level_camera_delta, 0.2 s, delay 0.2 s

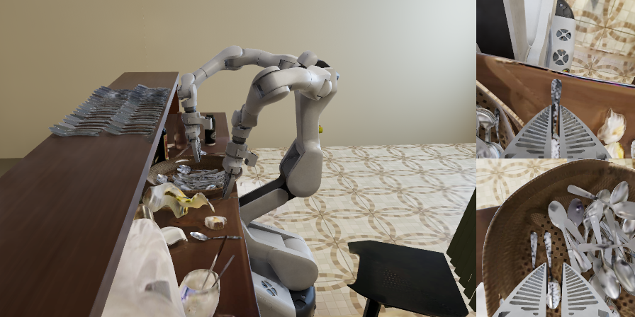R -200 717 1966, 12 99 -4, -13 -2 -99, 26. L -53 757 1617, -23 97 -7, 27 -1 -96, 11. Camera 814, 0 34 94, 100 0 0

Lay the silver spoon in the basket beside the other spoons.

R516439457494527497501 L492442535498533505494
